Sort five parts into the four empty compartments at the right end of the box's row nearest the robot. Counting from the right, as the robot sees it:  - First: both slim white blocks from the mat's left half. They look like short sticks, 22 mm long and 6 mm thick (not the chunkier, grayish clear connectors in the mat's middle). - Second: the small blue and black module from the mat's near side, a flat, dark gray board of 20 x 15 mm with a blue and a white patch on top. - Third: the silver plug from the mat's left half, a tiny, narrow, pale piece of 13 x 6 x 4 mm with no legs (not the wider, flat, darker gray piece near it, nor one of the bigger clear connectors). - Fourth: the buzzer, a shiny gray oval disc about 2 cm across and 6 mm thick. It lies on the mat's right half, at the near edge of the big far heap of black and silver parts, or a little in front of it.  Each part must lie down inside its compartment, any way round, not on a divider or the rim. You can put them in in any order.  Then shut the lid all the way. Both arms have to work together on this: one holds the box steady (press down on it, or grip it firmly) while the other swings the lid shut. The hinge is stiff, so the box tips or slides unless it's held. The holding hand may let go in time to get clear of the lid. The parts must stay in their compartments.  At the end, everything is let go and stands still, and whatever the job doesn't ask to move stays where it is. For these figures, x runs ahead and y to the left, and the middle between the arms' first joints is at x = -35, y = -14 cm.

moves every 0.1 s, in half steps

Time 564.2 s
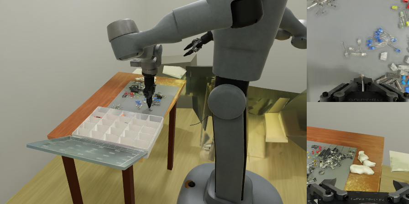C530 R542609594420559509511500599102e675568534 L495654516499600500537501593004e479545432

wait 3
L500476500500500500504
L500452500
L498424504e496486478
L500414504e498488476
L504446506
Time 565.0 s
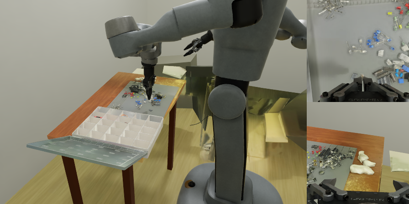C530 R542609594420559509511500599102e675568534 L495641516499600499537501593004e478542429

L502480504
hold
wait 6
L500498472500516500500
L500498442500530500500
L501500458500520500500
